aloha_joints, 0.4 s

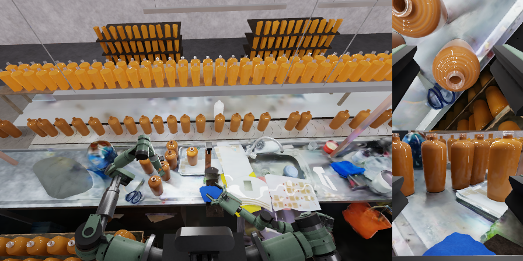R joints 107 -63 -140 -119 -36 25 70, 347 -60 144, 64 77 -4, 77 -64 0, 75. L joints 18 76 -56 -102 -77 129 -32, 430 252 250, 3 -3 -100, -82 -57 0, 59. Camera -86 8 1276, 62 1 -78, -1 -100 -2
[0.306, 1.321, -0.970, -1.788, -1.343, 2.258, -0.553, 0.79, 1.860, -1.105, -2.447, -2.076, -0.630, 0.431, 1.217, 1.00]

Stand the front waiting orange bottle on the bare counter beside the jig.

[0.409, 1.268, -0.985, -1.931, -1.390, 2.291, -0.599, 0.80, 1.860, -1.105, -2.447, -2.076, -0.630, 0.431, 1.217, 0.99]
